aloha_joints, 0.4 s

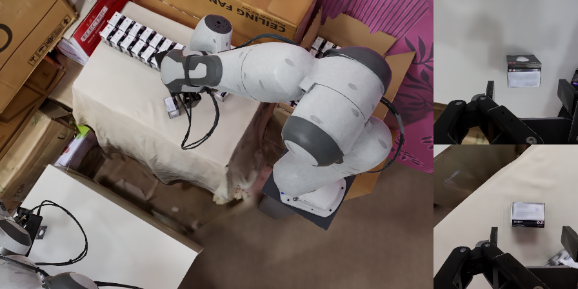R joints -28 -5 21 -153 50 148 77, 435 -315 129, 20 36 -91, 81 -59 -6, 72. L joints 0 58 -1 -89 -1 145 -13, 675 289 -93, -2 -1 -100, -24 97 -1, 73. Camera 124 -16 1362, 11 -18 -98, -86 -51 0
[-0.001, 1.004, -0.016, -1.553, -0.012, 2.534, -0.225, 0.83, -0.480, -0.080, 0.360, -2.667, 0.881, 2.577, 1.343, 0.82]

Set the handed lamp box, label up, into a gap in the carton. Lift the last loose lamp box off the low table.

[0.006, 1.035, -0.018, -1.528, -0.012, 2.548, -0.209, 0.83, -0.469, -0.041, 0.375, -2.641, 0.896, 2.614, 1.379, 0.83]
